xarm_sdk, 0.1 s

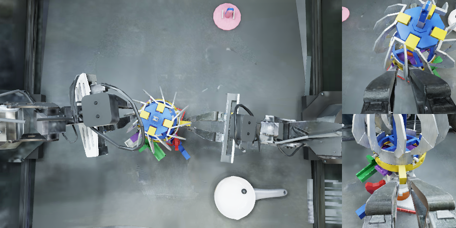R 6 -37 161, 10 96 -26, 99 -10 1, 10. L 28 90 215, 12 -72 -68, -98 -17 0, 9. Camera -4 6 721, 6 0 -100, 0 -100 0
right.set_servo_cartesian([5.5, -37.3, 161.4, 178.5, -74.8, 85.7])
right.set_gripper_position(138)
left.set_servo_cartesian([28.3, 90.1, 215.5, 179.8, -47.0, -79.9])
left.set_gripper_position(129)

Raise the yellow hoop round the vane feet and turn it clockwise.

right.set_servo_cartesian([9.4, -42.1, 147.1, 180.5, -73.7, 85.0])
right.set_gripper_position(0)
left.set_servo_cartesian([28.3, 90.2, 215.4, 179.7, -47.0, -79.8])
left.set_gripper_position(116)
